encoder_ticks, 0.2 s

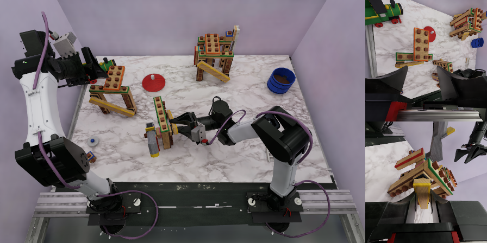R joints 38 112 46 64 -63 -56, 269 79 126, -20 98 -3, 59 14 80, 31. L joints 20 93 100 -57 32 0, 391 357 276, 69 -31 -65, -2 -91 41, 82. Camera -107 49 848, 48 -1 -88, -1 -100 0
2480,3323,2568,2771,1328,1405,31,2271,3104,3187,1398,2408,2050,82

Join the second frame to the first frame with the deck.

2480,3323,2568,2771,1328,1405,21,2202,3197,3336,1296,2285,2057,81
